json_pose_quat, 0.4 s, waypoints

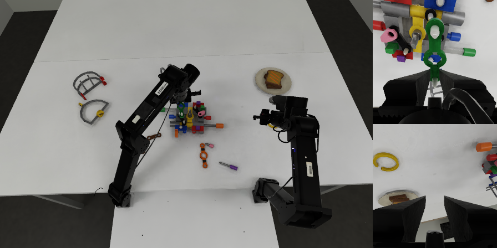R 271 -307 160, 64 17 -75, 1 98 22, 29. L 383 36 134, 33 2 -94, -7 100 0, 16. Camera -170 9 908, 49 0 -87, -3 -100 -2
{"right": {"position": [0.271, -0.307, 0.160], "rotation": [0.337, 0.040, 0.935, 0.103], "gripper": 0.029}, "left": {"position": [0.383, 0.036, 0.134], "rotation": [0.169, -0.034, 0.985, 0.006], "gripper": 0.016}}

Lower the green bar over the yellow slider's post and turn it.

{"right": {"position": [0.271, -0.307, 0.161]}, "left": {"position": [0.381, 0.007, 0.123], "rotation": [0.171, 0.015, 0.985, -0.005], "gripper": 0.000}}
